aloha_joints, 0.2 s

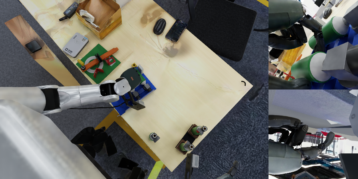R joints 19 11 -9 -118 88 4 -7, 323 -330 174, 55 -15 -82, 81 -14 57, 97, tips 24 51 126, -1 198 134, -23 94 76, -48 99 82, -69 120 74. L joints -19 7 -39 -72 -73 -36 27, 384 168 28, 1 36 -93, -98 20 7, 31, tips 20 -63 79, 9 -138 139, -18 -102 65, -33 -120 76, -54 -128 64. Camera 180 -41 901, 23 20 -95, 66 -75 0
[-0.335, 0.119, -0.687, -1.257, -1.279, -0.620, 0.467, 0.26, 0.020, -0.063, 0.079, 0.009, -0.138, 0.139, -0.018, -0.102, 0.065, -0.033, -0.120, 0.076, -0.054, -0.128, 0.064, 0.336, 0.185, -0.159, -2.051, 1.544, 0.068, -0.118, 1.00, 0.024, 0.051, 0.126, -0.001, 0.198, 0.134, -0.023, 0.094, 0.076, -0.048, 0.099, 0.082, -0.069, 0.120, 0.074]

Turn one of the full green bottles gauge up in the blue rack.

[-0.335, 0.118, -0.687, -1.257, -1.279, -0.620, 0.467, 0.00, 0.020, -0.063, 0.079, 0.009, -0.138, 0.139, -0.018, -0.102, 0.065, -0.033, -0.120, 0.076, -0.054, -0.128, 0.064, 0.336, 0.185, -0.159, -2.051, 1.544, 0.068, -0.118, 1.00, 0.024, 0.051, 0.126, -0.001, 0.198, 0.134, -0.023, 0.094, 0.076, -0.048, 0.099, 0.082, -0.069, 0.120, 0.074]
